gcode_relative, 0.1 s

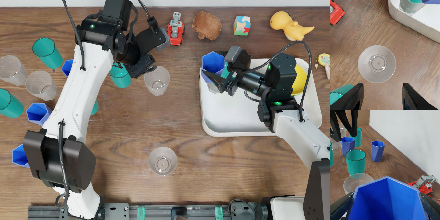R 397 -86 231, 54 81 -20, 84 -53 14, 60. L 401 87 229, 22 -45 -86, -87 -49 4, 38. Camera 35 51 906, 32 -1 -95, -1 -100 1

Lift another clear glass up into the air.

T1 G91 G1 X4.1 Y-6.5 Z-1.5 A-0.2 B-0.4 C-1.0 S49.0
T2 G91 G1 X8.4 Y1.8 Z-11.2 A-1.1 B0.1 C-2.5 S38.1
